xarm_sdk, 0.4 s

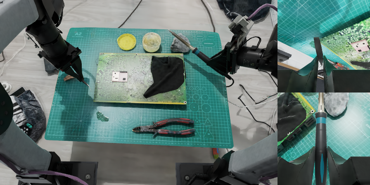R 359 -241 68, 49 74 -46, 75 -63 -20, 21. L 281 182 100, -15 -9 -98, 76 -65 -6, 8. Camera 23 -8 631, 36 1 -93, 1 -100 -1
right.set_servo_cartesian([358.7, -240.7, 68.2, -156.6, -59.6, 29.7])
right.set_gripper_position(207)
left.set_servo_cartesian([281.3, 182.1, 100.5, -176.7, 9.6, 49.8])
left.set_gripper_position(78)

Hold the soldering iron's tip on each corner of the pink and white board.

right.set_servo_cartesian([322.7, -177.3, 127.1, -127.1, -34.6, 5.4])
right.set_gripper_position(1)
left.set_servo_cartesian([357.7, 149.5, 131.1, -179.0, 7.3, 69.4])
left.set_gripper_position(0)
